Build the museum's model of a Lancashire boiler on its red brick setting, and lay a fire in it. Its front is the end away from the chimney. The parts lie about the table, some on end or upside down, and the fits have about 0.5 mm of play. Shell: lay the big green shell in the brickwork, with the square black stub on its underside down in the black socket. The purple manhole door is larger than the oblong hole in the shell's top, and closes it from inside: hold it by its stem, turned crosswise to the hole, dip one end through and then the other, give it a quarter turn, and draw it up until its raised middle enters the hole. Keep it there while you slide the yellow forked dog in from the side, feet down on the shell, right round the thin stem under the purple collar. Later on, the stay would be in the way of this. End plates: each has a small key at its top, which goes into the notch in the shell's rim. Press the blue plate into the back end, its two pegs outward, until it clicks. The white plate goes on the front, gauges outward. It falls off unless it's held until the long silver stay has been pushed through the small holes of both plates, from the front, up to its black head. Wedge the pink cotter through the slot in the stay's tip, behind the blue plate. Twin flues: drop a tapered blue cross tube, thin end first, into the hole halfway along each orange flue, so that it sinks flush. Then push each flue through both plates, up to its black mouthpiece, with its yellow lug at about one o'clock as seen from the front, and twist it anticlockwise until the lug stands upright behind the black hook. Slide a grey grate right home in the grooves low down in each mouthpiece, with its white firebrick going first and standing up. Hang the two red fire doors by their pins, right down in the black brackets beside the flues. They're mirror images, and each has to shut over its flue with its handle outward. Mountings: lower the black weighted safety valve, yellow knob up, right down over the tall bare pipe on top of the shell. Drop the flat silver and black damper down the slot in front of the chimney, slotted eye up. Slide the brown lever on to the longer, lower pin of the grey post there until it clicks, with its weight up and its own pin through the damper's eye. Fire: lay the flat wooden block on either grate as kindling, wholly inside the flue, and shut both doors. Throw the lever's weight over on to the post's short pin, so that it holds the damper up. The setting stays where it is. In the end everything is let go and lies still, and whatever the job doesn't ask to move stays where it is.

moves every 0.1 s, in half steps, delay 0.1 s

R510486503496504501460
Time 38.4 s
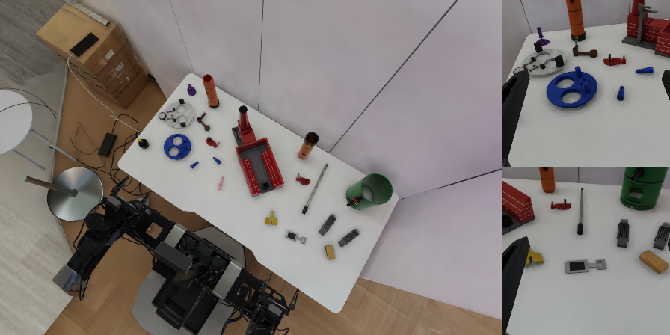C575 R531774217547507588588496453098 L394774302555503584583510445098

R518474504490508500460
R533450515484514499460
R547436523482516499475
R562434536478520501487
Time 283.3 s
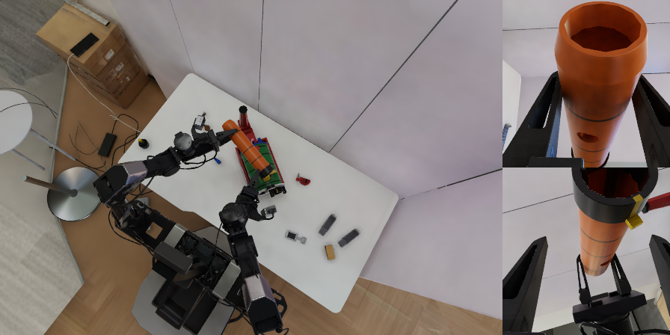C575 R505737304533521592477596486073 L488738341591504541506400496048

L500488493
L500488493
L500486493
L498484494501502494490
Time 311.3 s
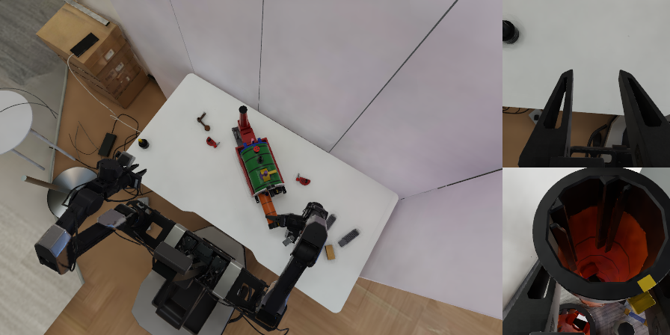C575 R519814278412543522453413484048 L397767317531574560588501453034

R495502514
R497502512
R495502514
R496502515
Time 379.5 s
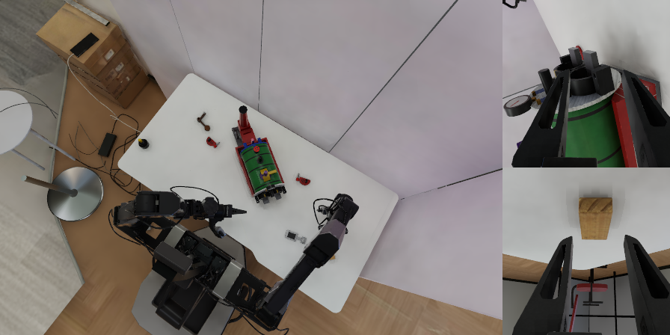C575 R584819253507588452599502517037 L493804280588547501453588508039

R502494499502500499515
R502514489500500497509
R503532478
R501526477
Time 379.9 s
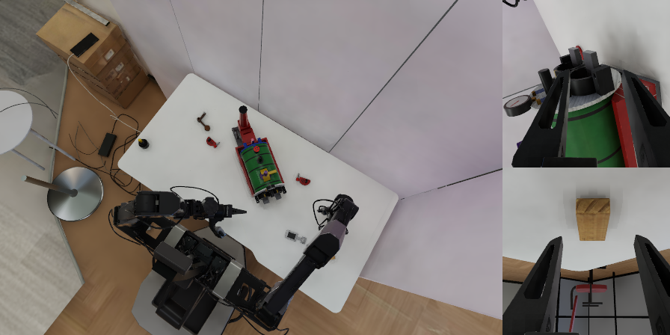C575 R585820252508588453598500517051 L493804280588547501453588508039

R497524480
R499526486
R499526486
R501522487
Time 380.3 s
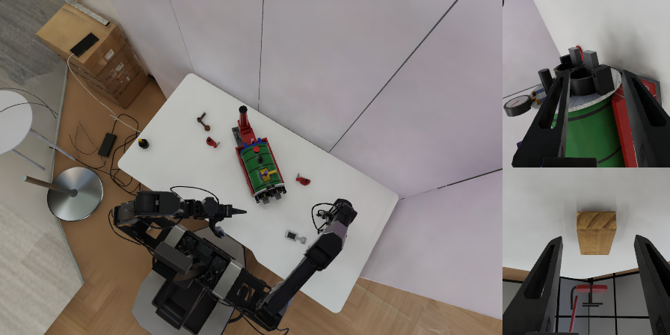C575 R585826249508587452599501517051 L493804280588547501453588508039

R500514490497500500500
R500512490
R500514493
R500514490
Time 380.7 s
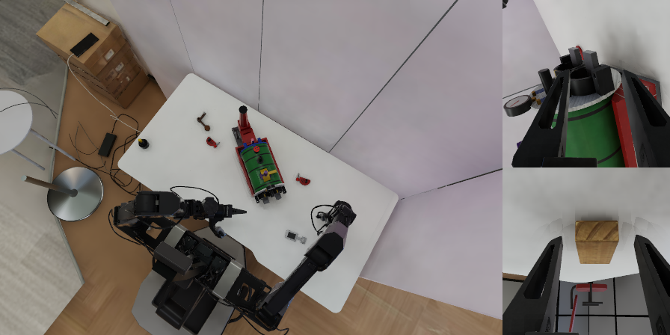C575 R585829247508587451599500517051 L493804280588547501453588508039

R500514490
R500510493
R499506496
hold
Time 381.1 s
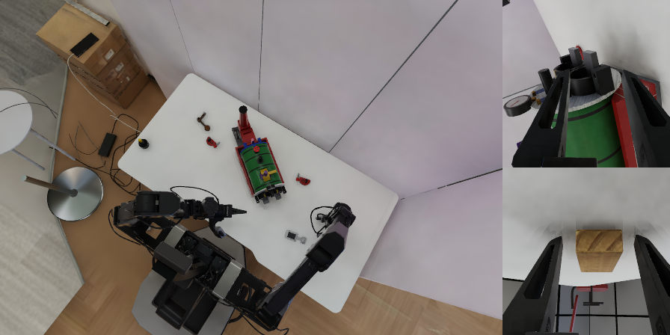C575 R585831246508587451599501517051 L493804280588547501453588508039

hold
hold
hold
R500500500500500500460
R500500500500500500460
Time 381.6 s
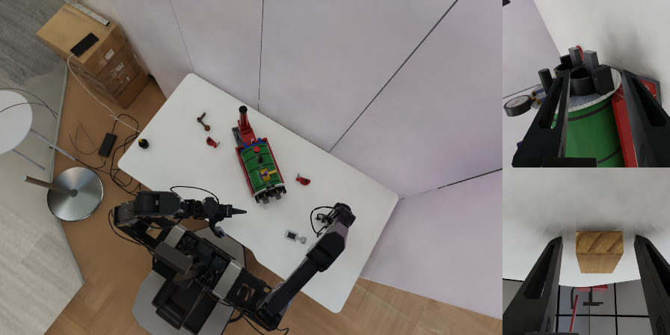C575 R585831245508587451599501517045 L493804280588547501453588508039

R500500500500500500462
R500500500500500500472
R500500500500500500472
R500500500500500500472
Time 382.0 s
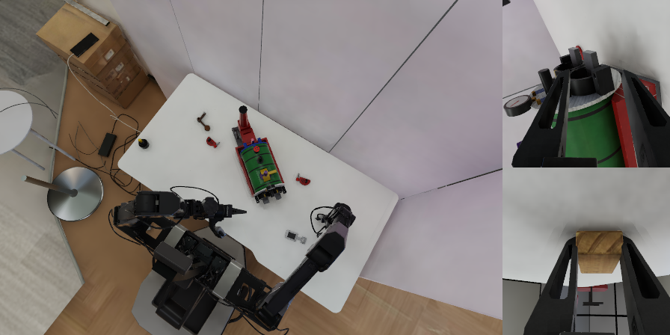C575 R585831245508587451599501517029 L493804280588547501453588508039

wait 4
R497480502502504499490
R492458506503508498490
R476452518511530492490
R461456528519552486490
R451466531519560486490
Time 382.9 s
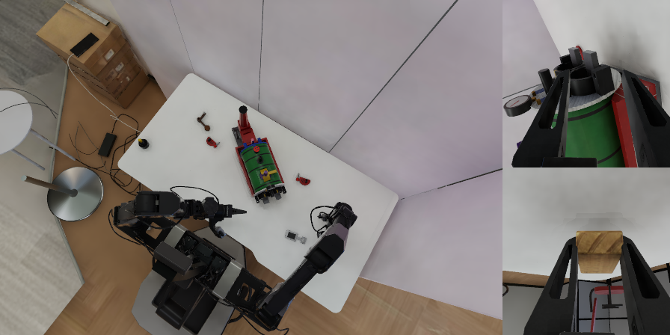C575 R582825247504589454600496501029 L493804280588547501453588508039

R449470528518560487490
R447474526514560489490
R447476526513562491490
R447478526511564492490
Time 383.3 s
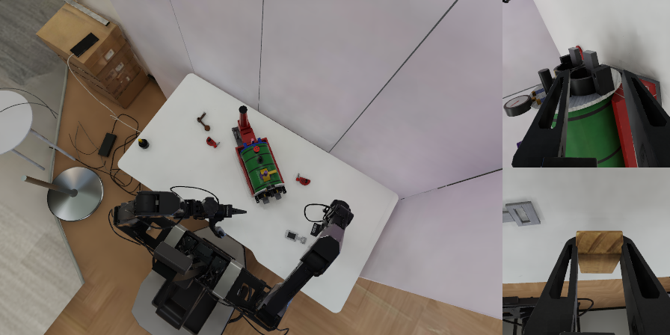C575 R572820252494594466589490456029 L493804280588547501453588508039

R445476526509564496490
R443474524506564498490
R446474525506564498490
R448476524504564499490
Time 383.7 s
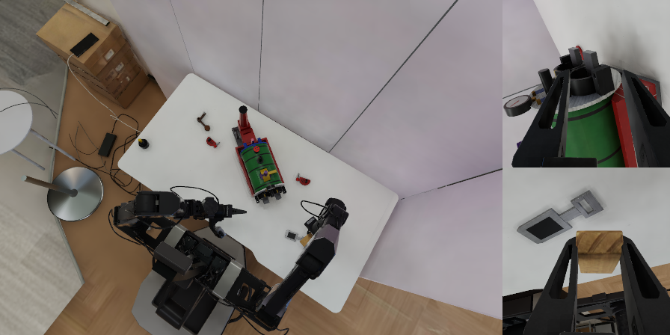C575 R562816257483596477558490419029 L493804280588547501453588508039

R448476524504564502490
R451482524503564500490
R456488525504562499490
R463496530506562498490
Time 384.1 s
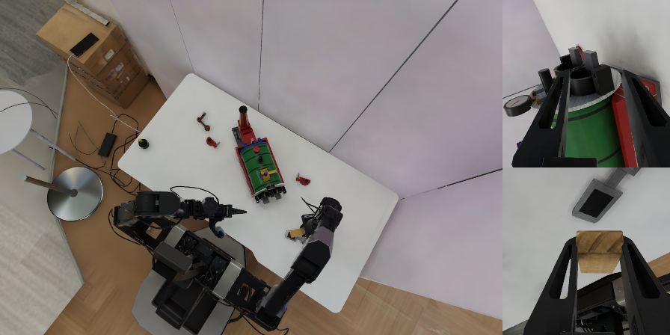C575 R553812262475596489513492401029 L493804280588547501453588508039

R467502532508562497490
R471506534511562494490
R472508533514562495490
R474506532516562501490
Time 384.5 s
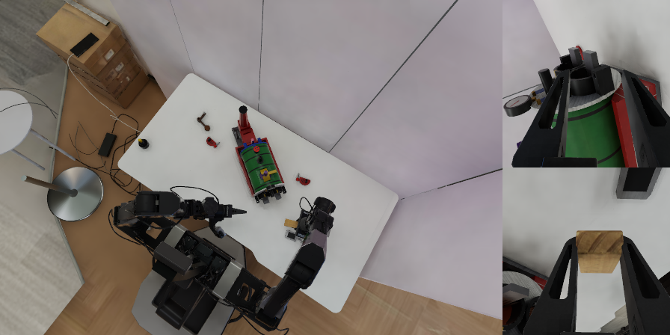C575 R548813269477597507466499406029 L493804280588547501453588508039

R473504530518560504490
R471500529518560507490
R467496527518558511490
R463492525519556516490
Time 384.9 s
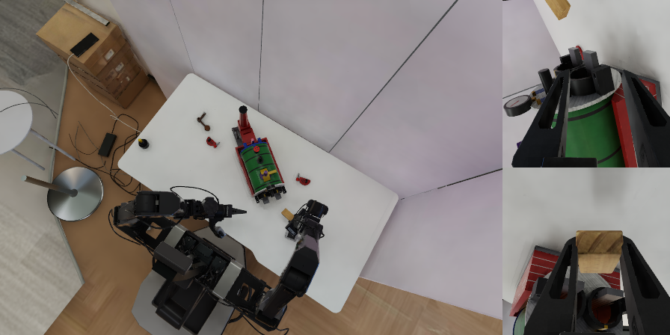C575 R543814276482594528427506432029 L493804280588547501453588508039

R464488522521556519490
R463492527517542517490
R465498531511528514490
R472502533506512508490
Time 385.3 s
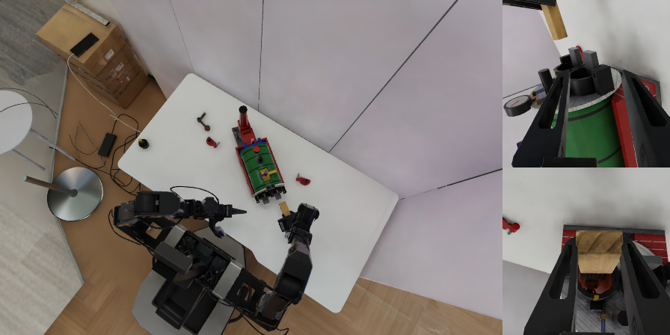C575 R537812281485588546407503463029 L493804280588547501453588508039

R480506527
R490502520
R496494518
R498492511
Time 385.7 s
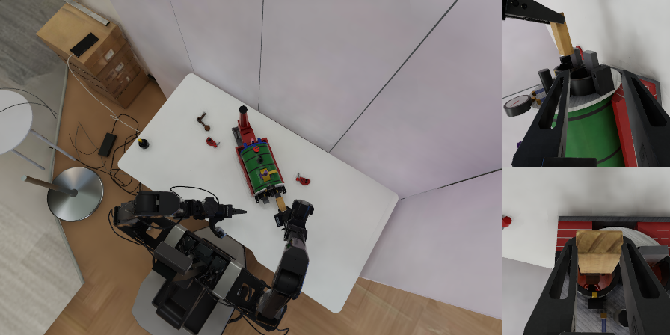C575 R534813285484587547406502466029 L493804280588547501453588508039

R498496504
hold
hold
R498500507503502500490
R496502511
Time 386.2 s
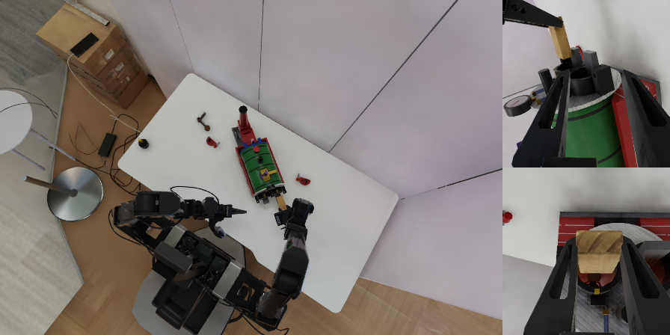C575 R534812286484586548406502466029 L493804280588547501453588508039

R494502512502498499490
R494504509
R494502512
R495500516
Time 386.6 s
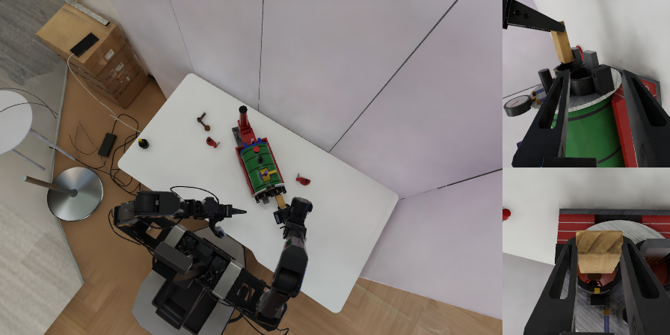C575 R534812288485586549406503466029 L493804280588547501453588508039

R493500518
R493500515
R492500513
R493500515
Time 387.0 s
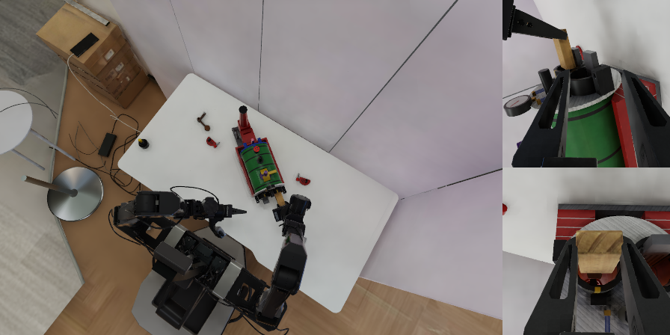C575 R533812291485586549406503465029 L493804280588547501453588508039

R493500518
R492500516
R492500516
R493500515
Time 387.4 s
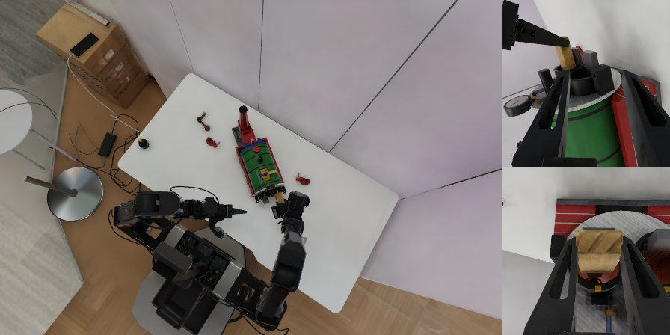C575 R532812293485586549406503465029 L493804280588547501453588508039

R492500516
R493500515
R493500515
R495500516
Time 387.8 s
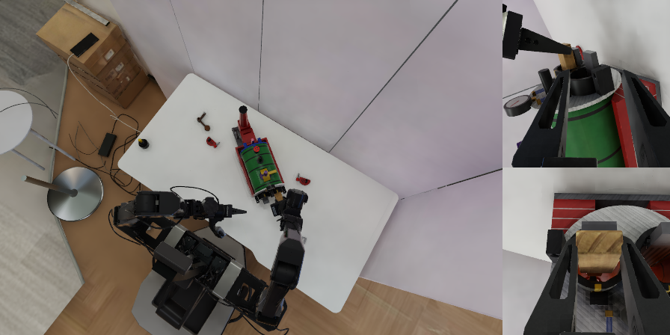C575 R531812296484586549406503465029 L493804280588547501453588508039

R492500516
R492498516
R493502515
R495504514
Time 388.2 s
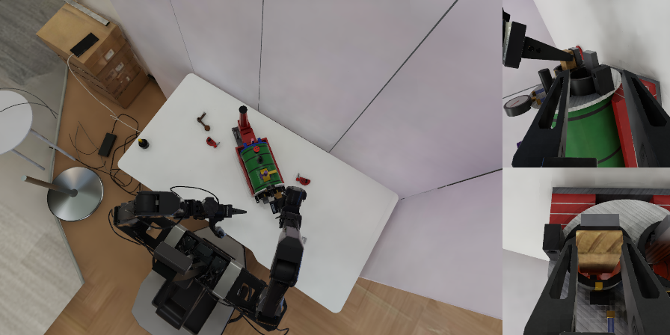C575 R530812299484586549406503465029 L493804280588547501453588508039

R496504508
R498502504
hold
hold
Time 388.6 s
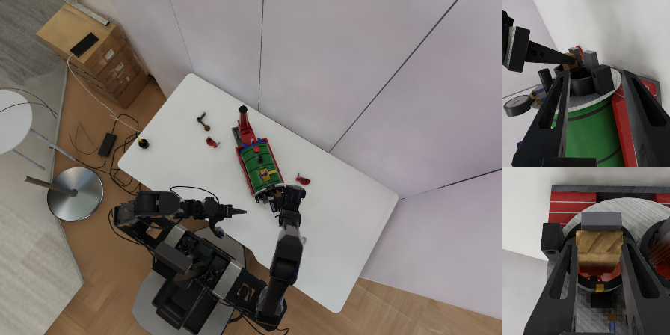C575 R530813300484586549406503465029 L493804280588547501453588508039

R498500501500500500514
R498500501500500500510
R498500501500500500508
hold
hold
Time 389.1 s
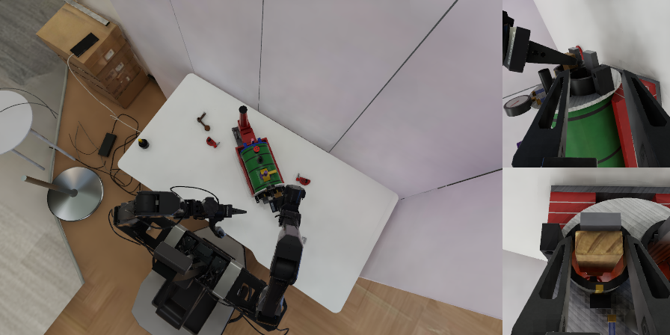C575 R529813300484586549406503465038 L493804280588547501453588508039

hold
R504488489
R509478478503500500500
R512470466507494500500
R514468458507490500500
R505478464518472497500
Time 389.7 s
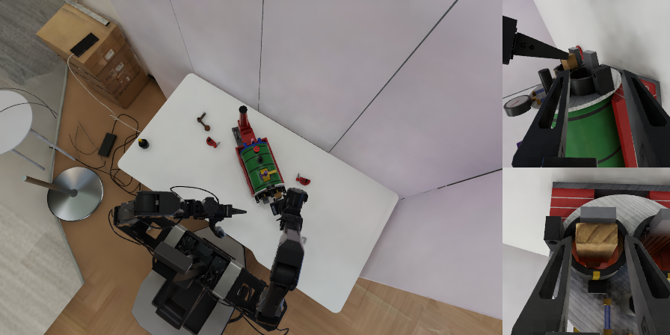C575 R531809296483585550407504463038 L493804280588547501453588508039

R495484474529456496500
R492492476534452495500
R491494474536452491500
R493498480539454489500
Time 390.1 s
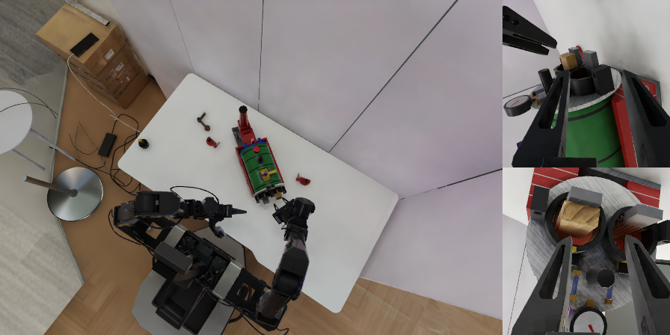C575 R529806291469574559424518438038 L493804280588547501453588508039

R494500485541456488500
R500506493541460485500
R502510499544462482500
R505514506545464480500
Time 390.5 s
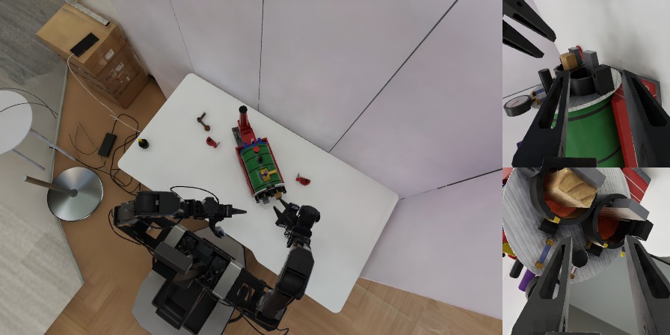C575 R528805290456559568450547427038 L493804280588547501453588508039

R507518510543468481500
R508520511542472479500
R510524510542474479500
R506522505537476480500
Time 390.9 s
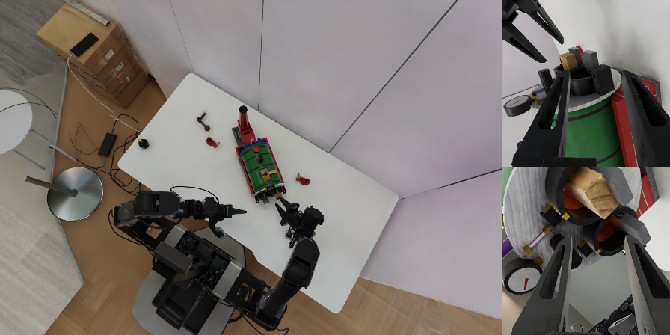C575 R529807293448543573477576439038 L493804280588547501453588508039

R507522502534480482500
R506520501533482483500
R506520498531484482500
R505516496522488486500
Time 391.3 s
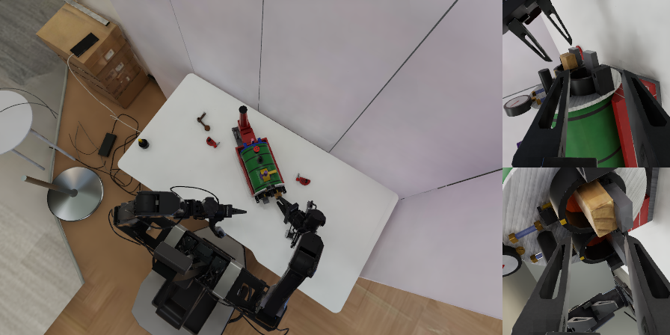C575 R530810295442532575497591458038 L493804280588547501453588508039

R502510496516492491500
R500506497509496496500
R500504497506498498500
R501504494
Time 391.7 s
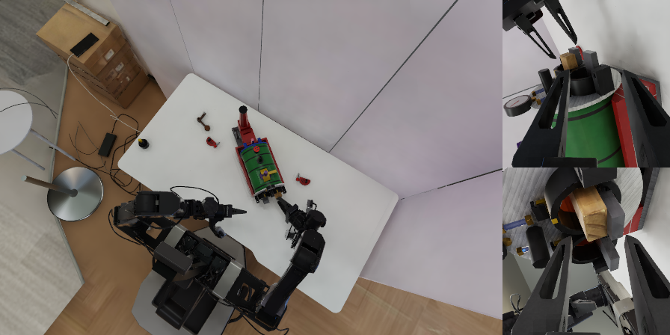C575 R530812295440528575504595468038 L493804280588547501453588508039

R502502496
hold
hold
hold
R500500497500500500462
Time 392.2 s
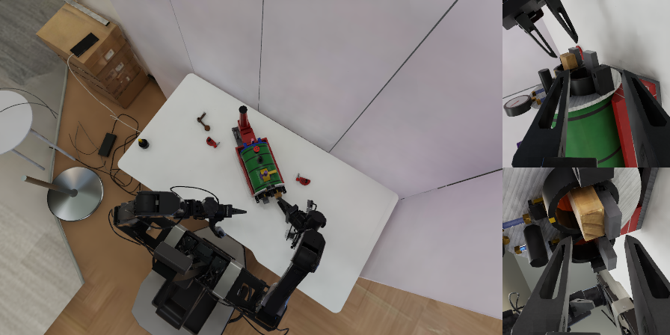C575 R530812294440528575504595468038 L493804280588547501453588508039

R499500498500500500462
R499500498500500500476
hold
hold
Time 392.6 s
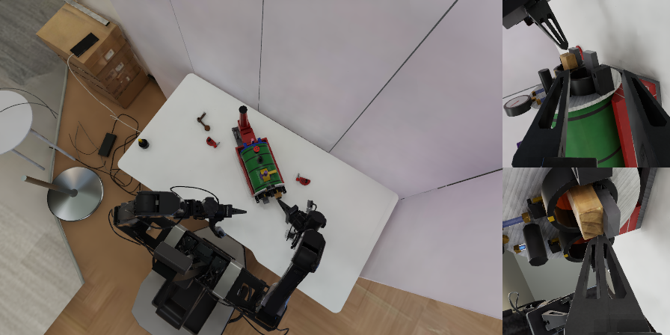C575 R530812294440528575504595468000 L493804280588547501453588508039

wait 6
R498500507
R496500511497498500500
R496500511
R497498512
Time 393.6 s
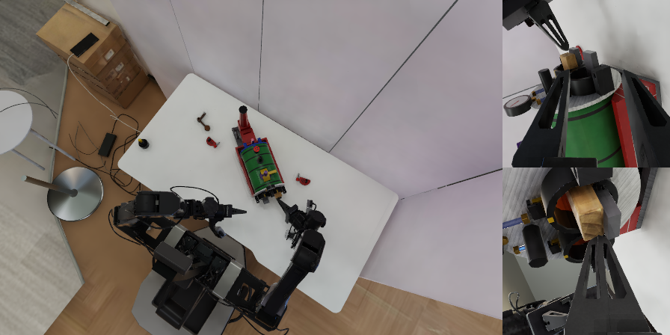C575 R529812295439528574504594467000 L493804280588547501453588508039

R497498512
R496498515
R495498516
R497498512
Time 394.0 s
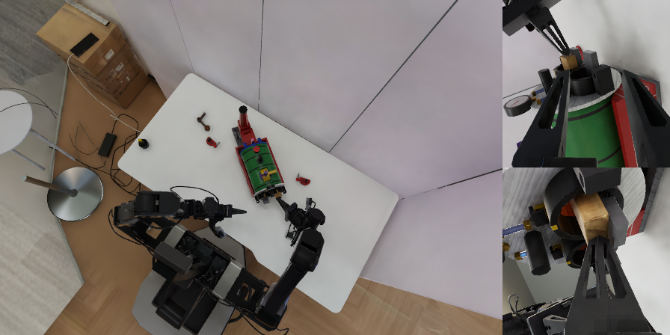C575 R529812297439529574505594468000 L493804280588547501453588508039

R495500514
R496502515
R497502512
R495500514
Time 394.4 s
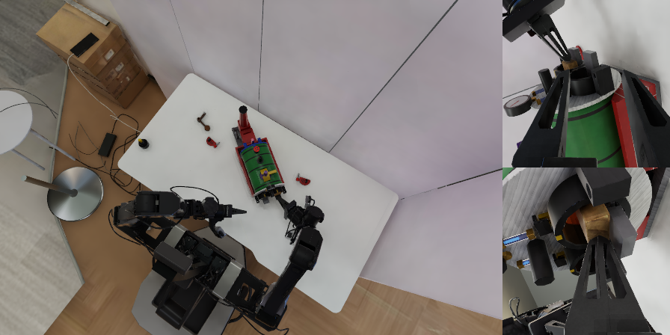C575 R528812299439529574505594468000 L493804280588547501453588508039

R495500516
R495500514
R497500512
R498500514
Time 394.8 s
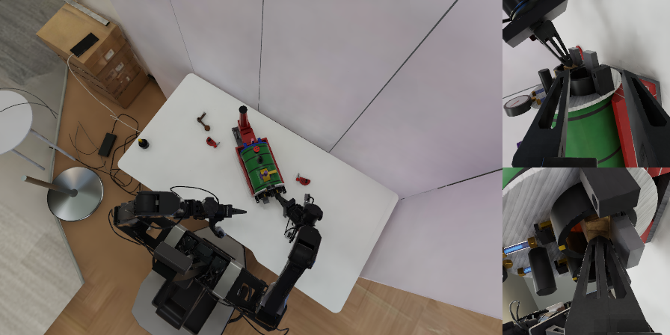C575 R527812301439529574505594468000 L493804280588547501453588508039

R497500512
R498502507
hold
hold
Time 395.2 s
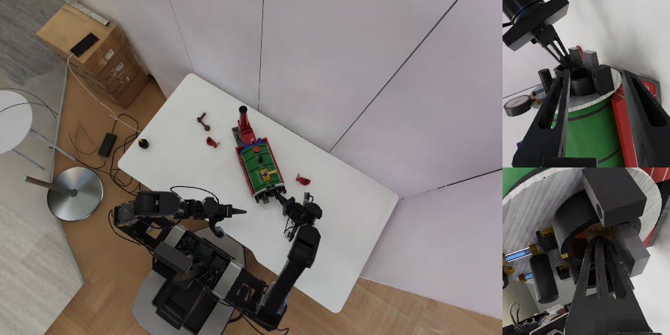C575 R527812302439529574505594468000 L493804280588547501453588508039

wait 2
R506494495505502496500
R512490486507502492500
R520492483507504485500
R525492487507508480500
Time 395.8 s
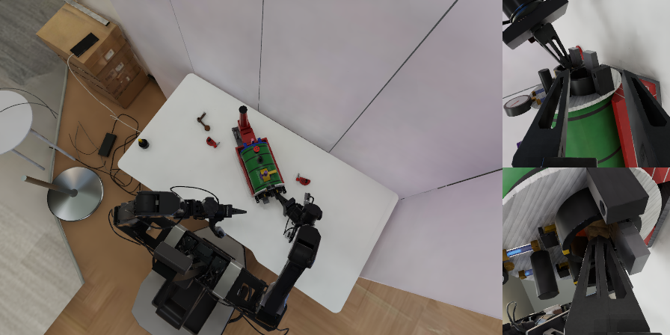C575 R528811301441529575509595471000 L493804280588547501453588508039

R524490489510508473500
R523492488510506470500
R527490493509506466500
R529490496508508464500
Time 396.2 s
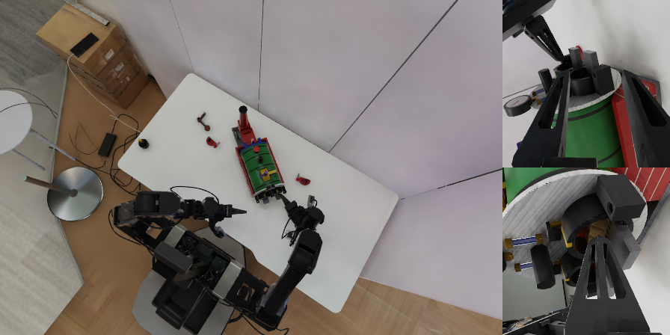C575 R533810300451534580527594477000 L493804280588547501453588508039

R530488500509508458500
R531490502508508454500
R534496505506506451500
R536502511503506450500
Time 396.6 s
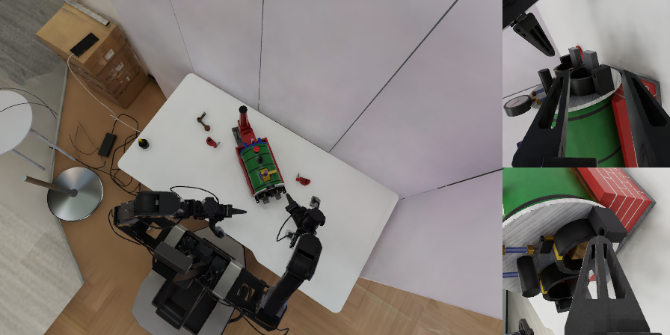C575 R540808300468542585553582480000 L493804280588547501453588508039

R541518515498506447500
R544528520494504442500
R548534522489504438500
R551534522485502436500
